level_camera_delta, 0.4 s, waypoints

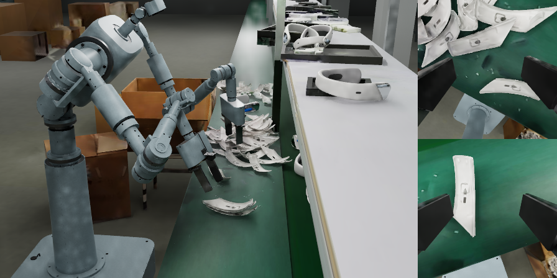R 14 721 1535, 45 87 -21, -41 -1 -91, 85. L 108 710 1975, 8 98 16, 42 11 -90, 88. Camera 865, 0 34 94, 100 0 0

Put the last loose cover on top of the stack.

R501498495500499500501 L499501499500500500500
